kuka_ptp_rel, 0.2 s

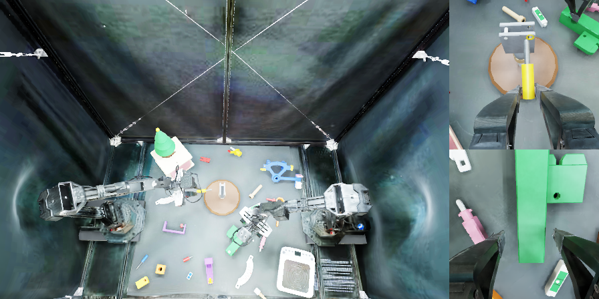R joints -1 4 35 17 42 -60, -36 -121 56, -19 16 -97, 66 75 -1, 55. L joints 25 -19 51 -55 17 69, 106 115 163, 7 -76 -64, -100 -6 -3, 13. Camera -217 19 1256, 44 -1 -90, 1 -100 2

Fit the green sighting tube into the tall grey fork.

R: PTP_REL {A1 0.85, A2 2.22, A3 -0.66, A4 -0.40, A5 -1.72, A6 1.16}
R: GRIP(53.9)
L: GRIP(0.0)
